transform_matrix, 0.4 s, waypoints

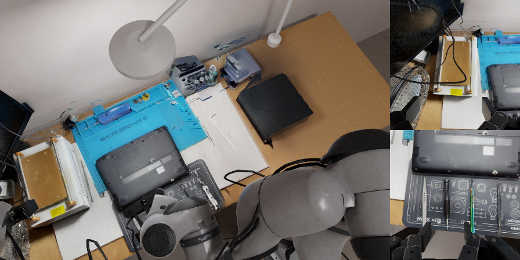R 184 61 142, 21 2 -98, 9 -100 0, 51. L 344 357 369, 45 -2 -89, -1 -100 2, 88. Camera 63 -7 1201, 30 -15 -94, -45 -89 0
right matrix: 0.973 0.093 0.212 0.184 0.090 -0.996 0.022 0.061 0.213 -0.002 -0.977 0.142; gripper: 0.051
left matrix: 0.895 -0.008 0.446 0.344 0.000 -1.000 -0.018 0.357 0.446 0.016 -0.895 0.369; gripper: 0.088

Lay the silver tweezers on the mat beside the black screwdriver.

done
